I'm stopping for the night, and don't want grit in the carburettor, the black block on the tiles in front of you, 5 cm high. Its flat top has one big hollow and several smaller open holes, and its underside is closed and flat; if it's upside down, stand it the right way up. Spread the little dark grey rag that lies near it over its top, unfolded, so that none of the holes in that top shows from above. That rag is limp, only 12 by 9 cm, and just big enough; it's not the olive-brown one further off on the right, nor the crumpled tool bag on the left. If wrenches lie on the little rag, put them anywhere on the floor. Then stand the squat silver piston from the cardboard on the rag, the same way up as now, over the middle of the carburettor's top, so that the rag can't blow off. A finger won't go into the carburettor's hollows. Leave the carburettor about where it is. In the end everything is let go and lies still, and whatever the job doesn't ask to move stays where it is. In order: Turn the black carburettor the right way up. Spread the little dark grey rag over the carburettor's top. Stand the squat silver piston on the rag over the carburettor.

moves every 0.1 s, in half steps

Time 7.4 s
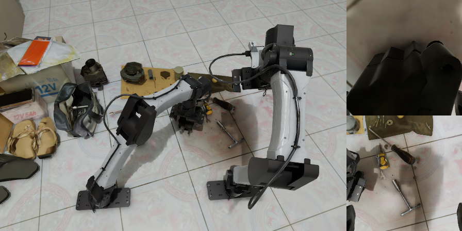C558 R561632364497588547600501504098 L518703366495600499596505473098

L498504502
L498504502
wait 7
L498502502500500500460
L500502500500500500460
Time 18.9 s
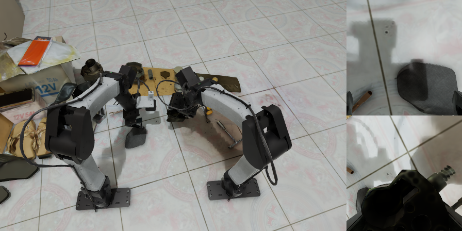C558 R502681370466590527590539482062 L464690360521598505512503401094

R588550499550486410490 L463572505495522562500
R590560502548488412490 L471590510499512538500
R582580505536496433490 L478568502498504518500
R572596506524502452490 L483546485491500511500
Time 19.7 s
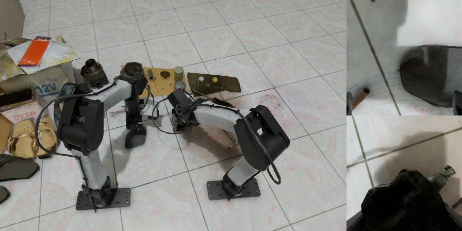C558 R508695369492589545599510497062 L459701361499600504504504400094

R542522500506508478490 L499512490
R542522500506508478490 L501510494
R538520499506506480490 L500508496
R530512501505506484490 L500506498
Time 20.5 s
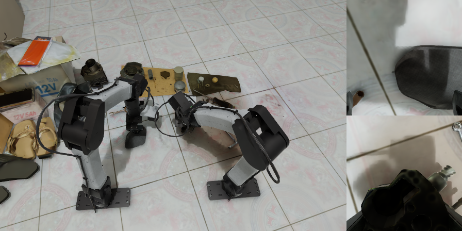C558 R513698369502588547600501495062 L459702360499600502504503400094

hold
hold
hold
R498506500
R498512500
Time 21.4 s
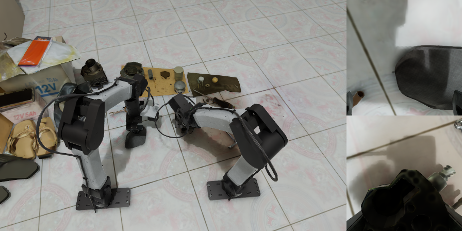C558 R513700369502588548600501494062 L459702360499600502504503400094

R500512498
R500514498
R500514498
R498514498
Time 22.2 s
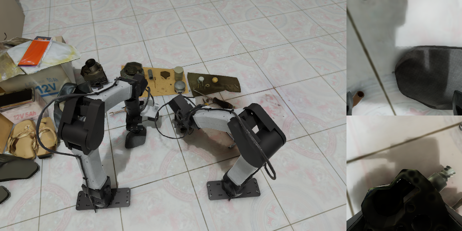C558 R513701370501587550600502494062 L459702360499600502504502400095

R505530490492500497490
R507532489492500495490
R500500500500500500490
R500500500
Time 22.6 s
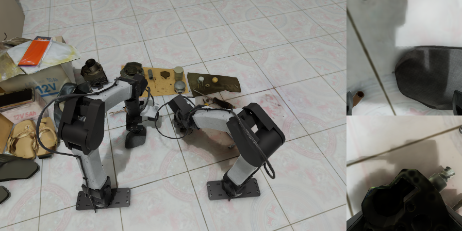C558 R512701371501586551600502494062 L459702360499600502504502400095

hold
hold
R500500500500500500526 L500500500500500500460
R500500500500500500526 L500500500500500500460
R500502498500500500521 L500500500500500500467
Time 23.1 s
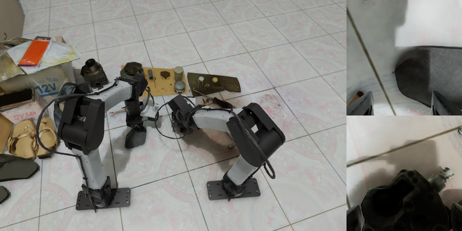C558 R513701371502586552600502494086 L459702360499600502504502400052

L500500500500500500485
L500500500500500500493
hold
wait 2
R500476482
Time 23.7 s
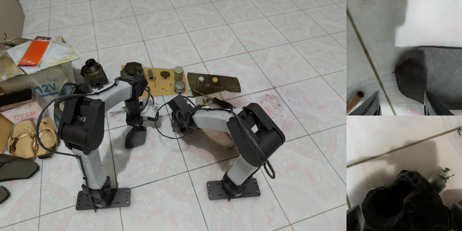C558 R513701370502586551600502494087 L459702360499600502504502400041

R499452466
R499438464
R511424483505502506500
R530420497504502504500
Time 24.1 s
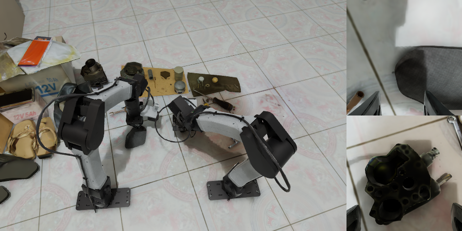C558 R514696364502587549600500496087 L459702360499600502504502400041

R523434508505502506500
R534442527505498506500
R549452536502496504500
R567452540498492504500
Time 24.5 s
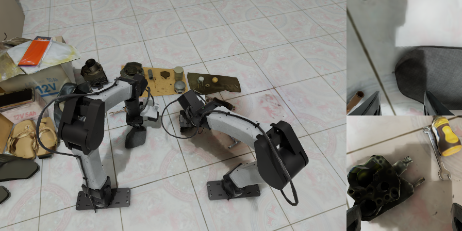C558 R523689365503587549600500494087 L459702360499600502504502400041

R539458531500490504500
R537456531502486504500
R545456534500486504500
R563450539500488504500
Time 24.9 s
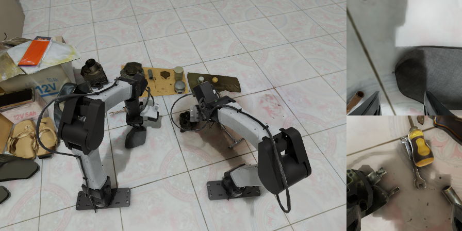C558 R532686368503588547600499495087 L459702360499600502504502400041

R539454533501486506500
R537456531501484506500 L500508502
R547454534501484506500 L500518504
R563448541502486504500 L500526504
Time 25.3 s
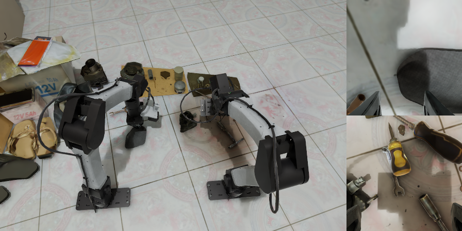C558 R542683372501589545600500498087 L459703361499600503504503400041

R541458534504486504500 L498520500
R539464533502484504500 L498516500
R549466534498484504500 L500514502
R563460539500486504500 L500516502
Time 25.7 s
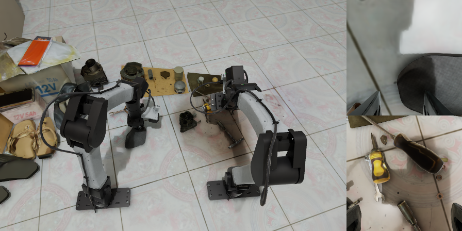C558 R552679376500590544600499500087 L459706361499600503503503400041

R545464536502486504500 L500512498
R534468529502486504500 L500510498
R530470527502486504500 L500506500
R532470527504490504500 L500506500
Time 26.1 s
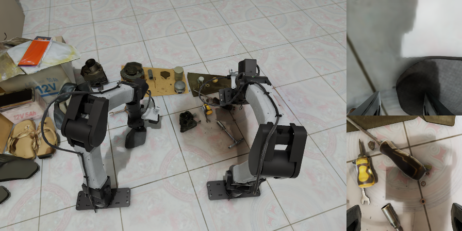C558 R560676380499590543600499504087 L459708361499600503503503400041

R528470524504490504500 L500506500
R522474522501492506500 L500506500
R520476520501492506500 L500506500
R518476520504494504500 L498506500
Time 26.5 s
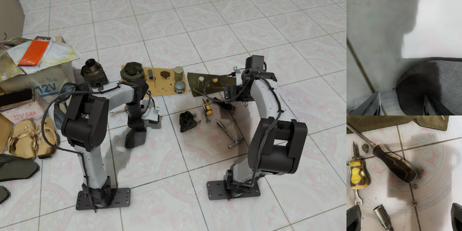C558 R564674382498591542600499506087 L459709361499600503503503400041

R517476517504494504500 L498508500
R517476517504496504500 L500508500
R516478519504496504500 L500508500
R513480517503496506500 L500508500
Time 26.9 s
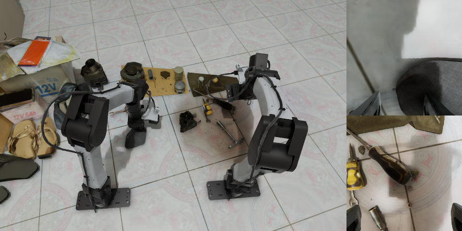C558 R567673383498591542600499508087 L459709361499600503503503400041

R507482513503498506500 L498508500
R505482510503498506500 L498508500
R503482510504498504500 L498508500
R503482510504498504500 L498508498
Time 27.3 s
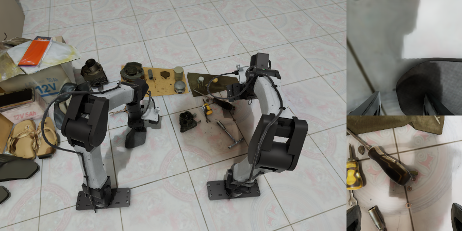C558 R567673383497591542600500508087 L459709361499600503503503400041

R503482510504498504500 L498508498
R503486510 L498508498
R499494506 L498506498
L498506498
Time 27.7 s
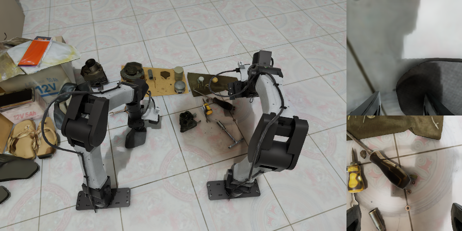C558 R567671384495590544600501509087 L459709361499600503503503400041

L498506498
L498506498
L498506498
L498506498
L498506498
L498506498498500500460
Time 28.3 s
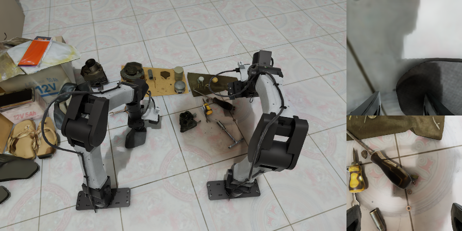C558 R567671384495590544600501509087 L459709361500600503503503400029

L498506498498500500460
L498506500498500502484
L496504496498500502493
L496502496498500502493
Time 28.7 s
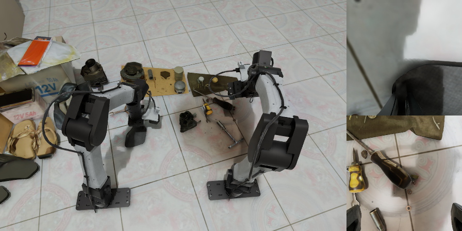C558 R567671384495590544600501509087 L460710361500600503503503400009

L496502496498500502493
L504462494500506496493
L512420495501512488493
L522382498506518482493
L536346523518520473493
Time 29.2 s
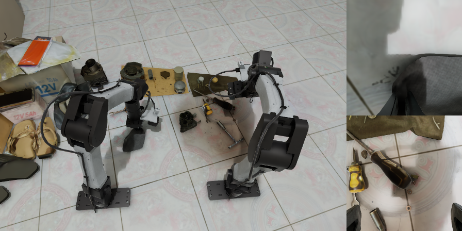C558 R567671384495590544600501509087 L459703356501600494498494400009

L547334532527520470493
L552338526525522468493
L569376514524518474493
L586408505524516480493
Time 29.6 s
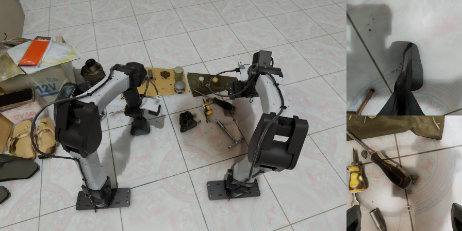C558 R567671384495590544600501509087 L466686358511599499488500401009

L593426494521514486493
L595434490521510488493
L593438492521504488493
L595440490521502488493
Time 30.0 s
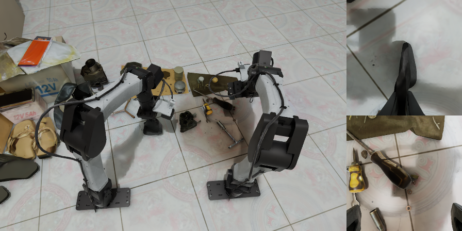C558 R567671384495590544600501509087 L479684354513599501478503403009

L572444500521498488493
L572446504521498488493
L578448503521498490493
L593446498521502490493
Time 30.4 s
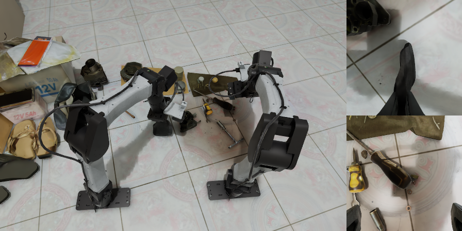C558 R567671384495590544600501509087 L490681351516599505474509404009

L574456500517500491493
L573464510517498491493
L581464521517498491493
L581460521517500491493
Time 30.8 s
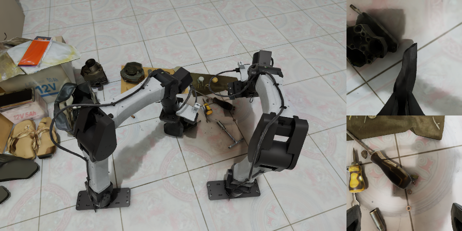C558 R567671384495590544600501509087 L500680351517598508472513405009

L565466544515494493493
L544470570512488495493
L530474571510488495493
L524484576510484497493
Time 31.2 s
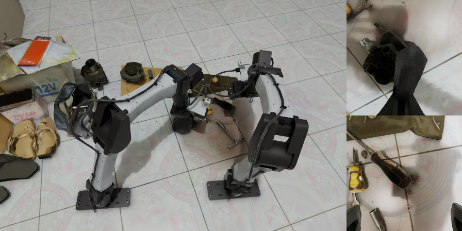C558 R567671384495590544600501509087 L510681358517598511472515405009

L521488584510480499493
L518484568510482499493
L515496563510482501493
L513498559512482503493
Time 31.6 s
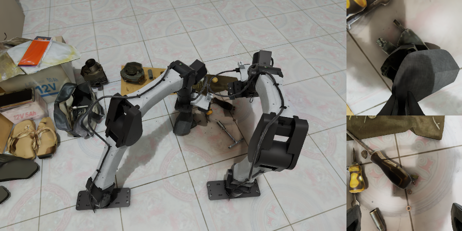C558 R567671384495590544600501509087 L514685367513598512477515404009

L511494555512484501493
L506498547512484503493
L505496541512486503493
L505494539512488501493
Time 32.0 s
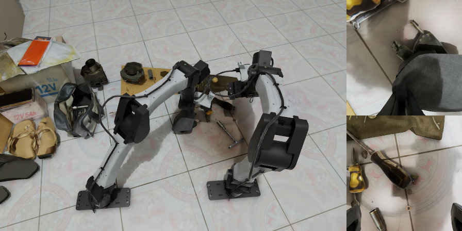C558 R567671384495590544600501509087 L515689372510599514480516403009

L503490532510490501493
L502488528510490501493
L504484526510490499493
L504486526510492499493
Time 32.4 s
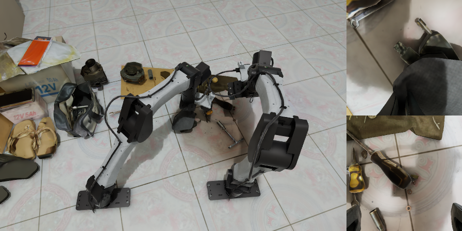C558 R567671384495590544600501509087 L516693374506599514481515403009

L504486524510492499493
L504486524510492499493
L504484524510492499493
L504480522510494499493
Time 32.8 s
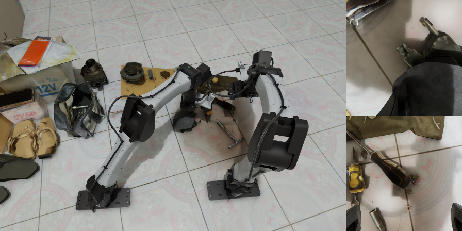C558 R567671384495590544600501509087 L516696375505599515482515403009

L502474518510494497493
L503472516510494497493
L501472512508494497493
L501472512508494497493
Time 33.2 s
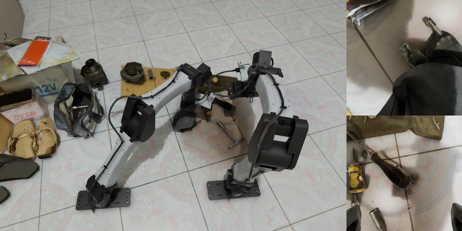C558 R567671384495590544600501509087 L516696376504599515482516403009

L503472512508494497493
L503472512508496497493
L503476510506496497493
L502486504
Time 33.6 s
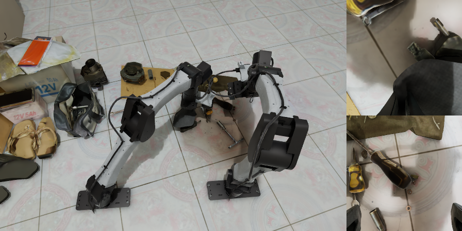C558 R567671384495590544600501509087 L517694377505598519484519403009

L500490502
L500494500
L500494500
L500494500
L500494500
L500494500
L500494500
L500494500
L500494500
L500494500
L500496500
L498496498
L500496500
L500496500
L498496500
L500496500
L504496502
L508496503
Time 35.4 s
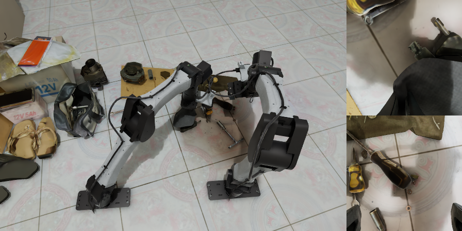C558 R567671384495590544600501509087 L517693377505598519485519403009

L509496507
L509508507
L506522502
L504526500
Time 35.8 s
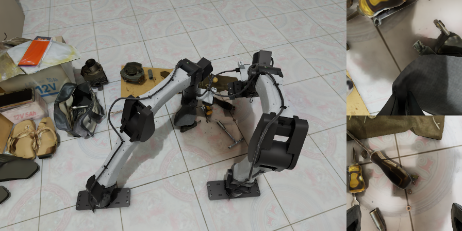C558 R567671384495590544600501509087 L517690378506598521485521403009

L504526500
L502528498
L502528498
L500524498
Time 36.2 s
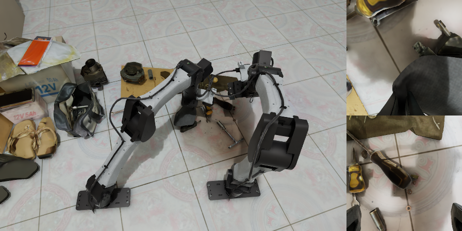C558 R567671384495590544600501509087 L517691378506598520485521403009

L502516498
L502506498
hold
hold
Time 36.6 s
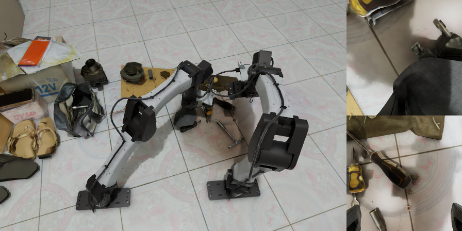C558 R567671384495590544600501509087 L517693378504598519485519403009

hold
L500496500500500498533
L500494500500500498533
L500484500500500500521
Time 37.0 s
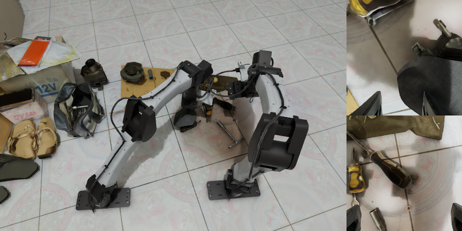C558 R567671384495590544600501509087 L517693378505598519485519403040

L498472498
L482462494502488494500
L465464487503476490500
L442456475503464488500
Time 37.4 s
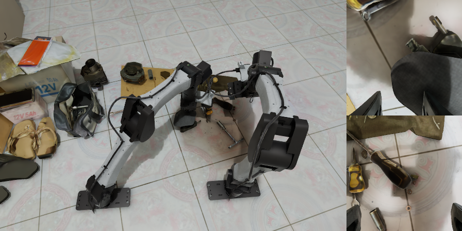C558 R567671384495590544600501509087 L515693376503598518491518402040

L430428476508456481500
R475508514498498500500 L433422480510456479500
R449516528496494500500 L440436479507460483500
R430522540496492500500 L448458478505464484500
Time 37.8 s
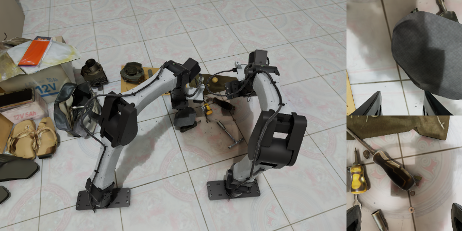C558 R565672385495591542599501510087 L507686374506597523510522403040

R443514533 L463474483503474488500
R445510533500498500500 L461472483503474488500
R440510539500498498500 L457468484503472486500
R426514548498494500500 L450462480505468486500
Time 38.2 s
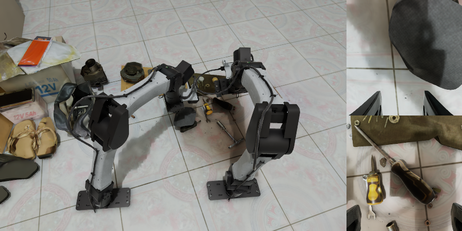C558 R555675391493592539599501515087 L502686371506597524524522405040

R445514533 L461462487505476486500
R447512534500498500500 L463464485505476486500
R438512539500496498500 L459470483505474486500
R424516548500494498500 L452470478505470486500
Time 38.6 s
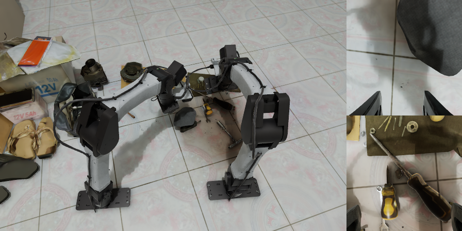C558 R544679397491593536598501520087 L496683369507596527538522410040

R441514533 L461470485505476488500
R445514533498496500500 L461468485505474486500
R438512539500496500500 L457472484505474486500
R424518544498494500500 L450472478505470486500
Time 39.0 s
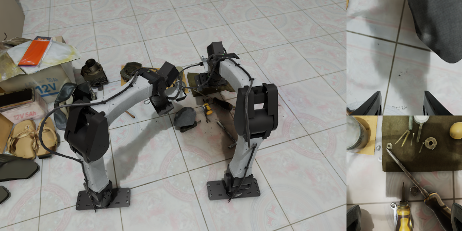C558 R534681404490593536597501523087 L490681367508595529550522416040

R440520525496494498500 L461472485505476488500
R440520525494496498500 L461472483505476488500
R437518531496496498500 L457476482505474488500
R422522540496494500500 L448476478505470486500
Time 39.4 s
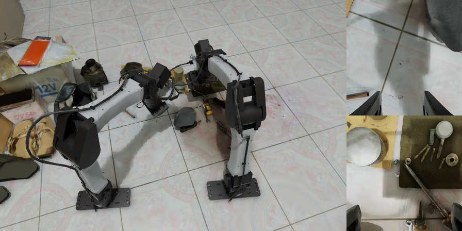C558 R526684409490594533597501526087 L486679365508595531560521422040

R440522523496494500500 L461474485505476488500
R442522523496494500500 L455472482505476488500
R437520529496494498500 L448472478505474488500
R420522539496492498500 L436470471505470486500
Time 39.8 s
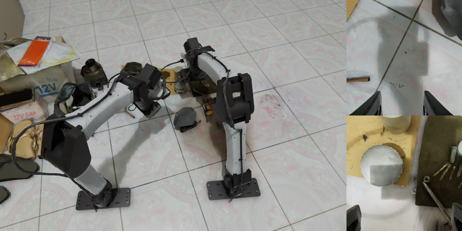C558 R515687415489595530595501530087 L478676362507594534572519433040

R436524523496494498500 L454470478505476488500
R463518509 L448470474503476488500
R486506501 L437472467501472488500
R494500501 L429472462501470488500
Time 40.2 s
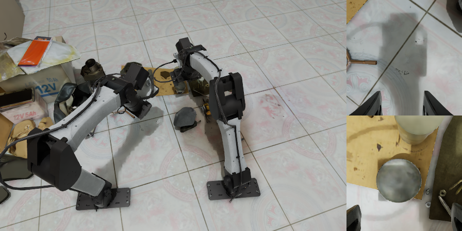C558 R509689417489595529595501533087 L471672361507593537580517442040

R494502499 L429464462505470486500
R494506498 L427466460503470486500
R494506498 L429472460501470488500
R494506498 L431472460501470488500
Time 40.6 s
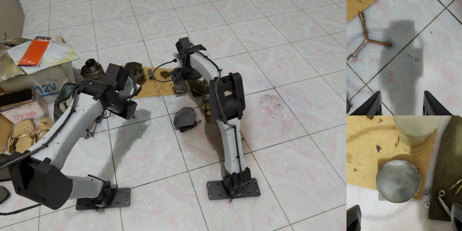C558 R510689418489595529595501532087 L460666357506591541590513458040

R494506498 L433474460501472488500
R494504498 L437476463503474488500
R496502498 L458484470503482490500
L468490471501486490500
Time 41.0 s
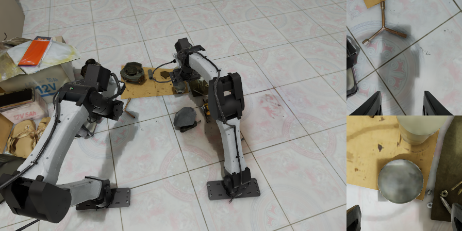C558 R509690417489595529595501532087 L449660353504590544596509473040

L470494471499488492500
L468494473499488492500
L474492476501490494500
L480492478501492494500
